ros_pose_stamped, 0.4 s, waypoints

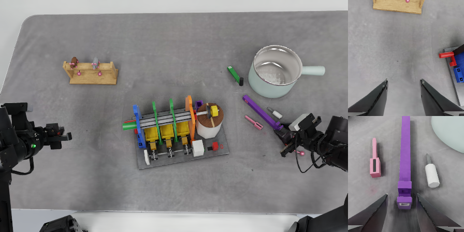R 338 -309 21, 57 51 -64, 65 -76 -2, 31. L 251 332 214, 59 -9 -80, 2 -99 12, 33. Camera -1 2 866, 41 4 -91, 2 -100 -3
right_pose: {position: {x: 0.3376, y: -0.3095, z: 0.0209}, orientation: {x: -0.850, y: -0.312, z: -0.395, w: 0.156}}
right_gripper: {position: 0.0307}
left_pose: {position: {x: 0.2508, y: 0.3318, z: 0.2143}, orientation: {x: 0.948, y: 0.027, z: 0.311, w: 0.057}}
left_gripper: {position: 0.0333}

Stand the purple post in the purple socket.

right_pose: {position: {x: 0.3427, y: -0.3074, z: 0.0161}, orientation: {x: -0.852, y: -0.310, z: -0.394, w: 0.148}}
right_gripper: {position: 0.0294}
left_pose: {position: {x: 0.2508, y: 0.3320, z: 0.2143}, orientation: {x: 0.948, y: 0.027, z: 0.311, w: 0.056}}
left_gripper: {position: 0.0340}
